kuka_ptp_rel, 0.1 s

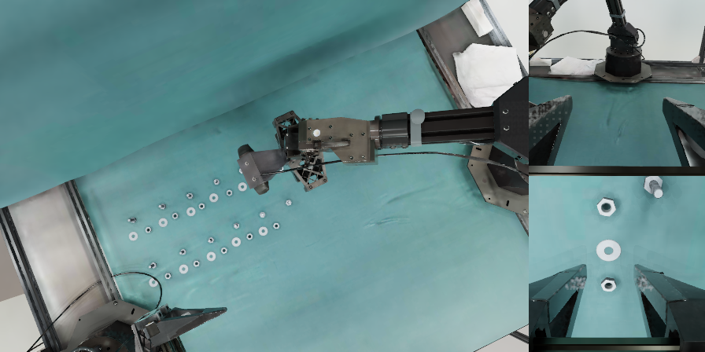R joints -27 32 -6 0 63 -26, 212 -37 42, 1 1 -100, 100 1 1, 33. L joints 1 -57 69 -2 -15 1, 8 183 307, 3 -100 3, -100 -3 1, 62. Camera 136 75 760, 10 -5 -99, -42 -91 0

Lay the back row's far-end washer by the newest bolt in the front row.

R: PTP_REL {A1 0.00, A2 0.50, A3 0.14, A4 0.00, A5 -0.62, A6 0.00}
R: GRIP(33.4)
